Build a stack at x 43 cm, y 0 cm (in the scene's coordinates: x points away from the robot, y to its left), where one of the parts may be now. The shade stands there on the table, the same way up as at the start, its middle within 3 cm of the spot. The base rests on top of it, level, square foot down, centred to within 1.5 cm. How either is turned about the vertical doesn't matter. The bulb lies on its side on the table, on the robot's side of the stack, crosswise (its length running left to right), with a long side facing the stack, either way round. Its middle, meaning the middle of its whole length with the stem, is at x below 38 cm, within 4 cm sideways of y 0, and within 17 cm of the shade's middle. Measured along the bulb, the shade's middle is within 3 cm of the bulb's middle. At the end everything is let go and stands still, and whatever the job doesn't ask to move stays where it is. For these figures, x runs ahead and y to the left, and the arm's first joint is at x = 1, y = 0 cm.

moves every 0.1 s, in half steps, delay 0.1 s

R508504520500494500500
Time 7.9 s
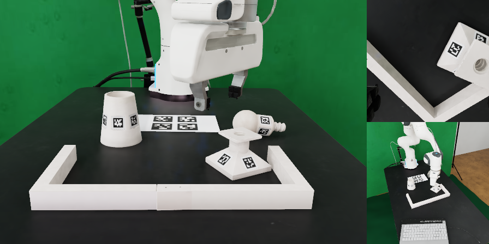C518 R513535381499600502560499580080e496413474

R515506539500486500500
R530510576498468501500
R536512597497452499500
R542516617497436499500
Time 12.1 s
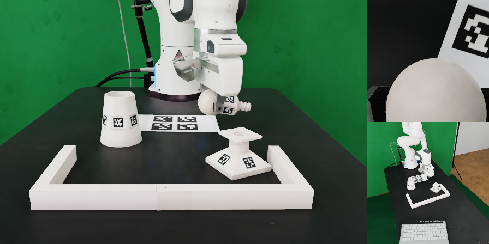C518 R508552440500600500472499596057e493405488

R417520518499502498490
R438530512
R465534505
R479532502
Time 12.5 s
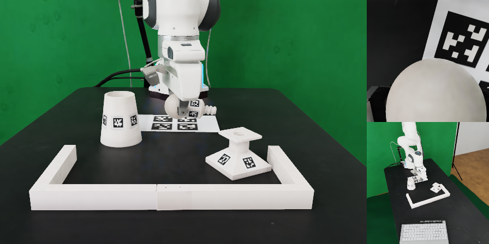C518 R493559443501600501473500596057e488407483

R496522500
R497518499
R499512498
R499510498
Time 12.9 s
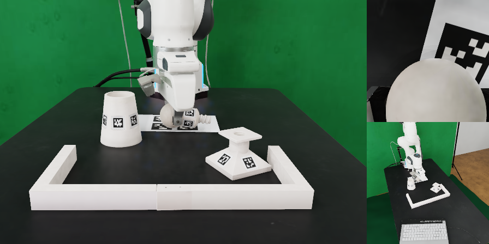C518 R493562443500600500473500596058e489410478

R501504497
hold
hold
hold
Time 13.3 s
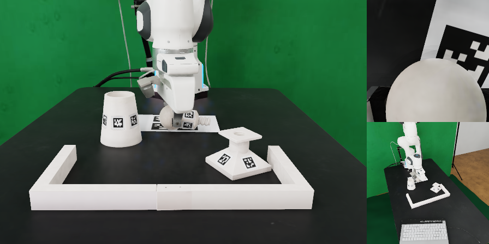C518 R493563443500600500473500596058e489411477

R501500497500502500524
R501500497500502500524
R502500499500500500519
hold
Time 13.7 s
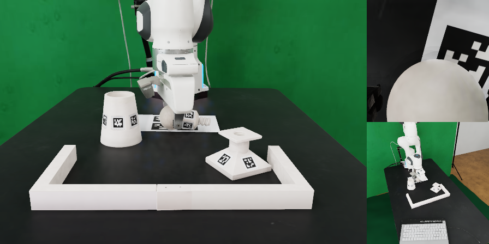C518 R493563443500600500473500596079e489411477

hold
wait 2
R498480501
R497464499
R490430496
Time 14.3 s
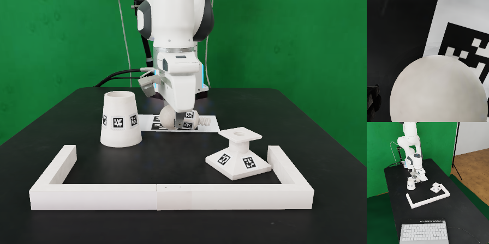C518 R493558443500600500473500596079e489407485

R484412491
R463400478501518502500e547448630
R446394467503534501500e568460624
R428410449502550499500e542478578
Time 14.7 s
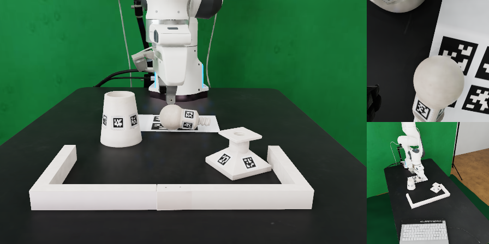C518 R484539437499600499491501600079e490400500

R416440439501554497500
R418492444502544499500
R431504450502534499500
R456500464501520502500
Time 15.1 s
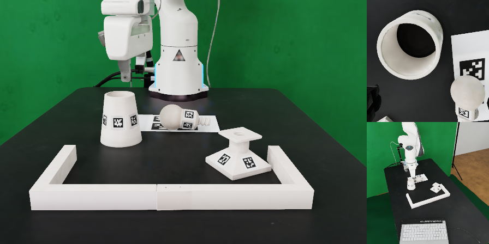C518 R470535427500600500520500598079e490399504

R468500474500512500500
R486502491
R494502496
hold
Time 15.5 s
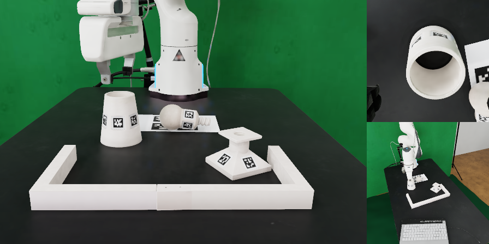C518 R466535424501600500526500597079e486400500

hold
R499518503
R500538504
R499550503
R496548500
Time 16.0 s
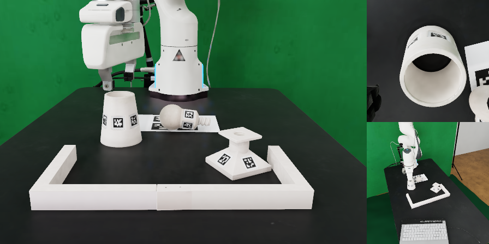C518 R466541425501600500525500597079e483402497

R497532497
R499524496
R499516498
R497514499
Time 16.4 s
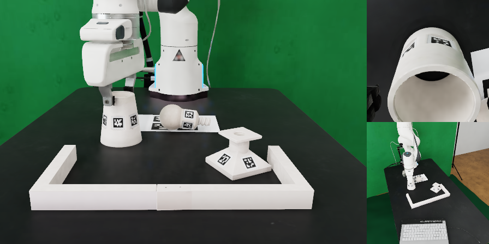C518 R466546425500600500526500597079e479404491

R499508498500500500484
R501504497500500500484
R499502498500500500460
R497502499500500500460
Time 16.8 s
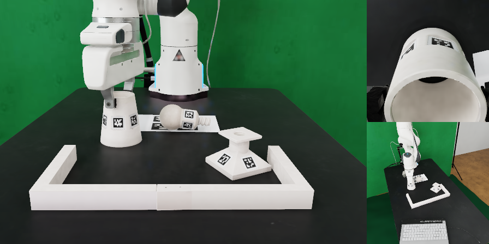C518 R466547425501600500525500597064e478405490

R497502499500500500460
R497502499500500500460
R500502500500500500460
hold
